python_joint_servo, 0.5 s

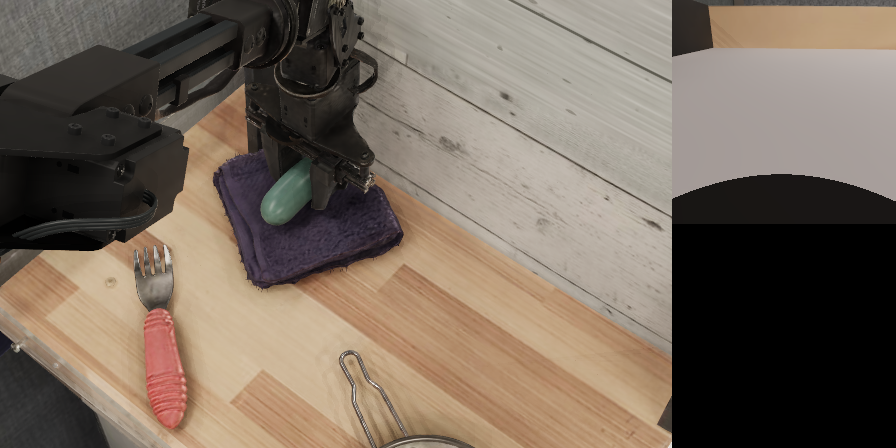R joints 18 32 -5 1 61 16, 378 124 34, 0 1 -100, 2 -100 -1, 24. Camera 37 -189 596, 46 39 -80, 65 -76 0
arm.servo_j([0.318, 0.562, -0.080, 0.026, 1.068, 0.275])
arm.gripper.move(0.024)

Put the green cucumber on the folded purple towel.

arm.servo_j([0.321, 0.563, -0.065, 0.020, 1.039, 0.273])
arm.gripper.move(0.009)
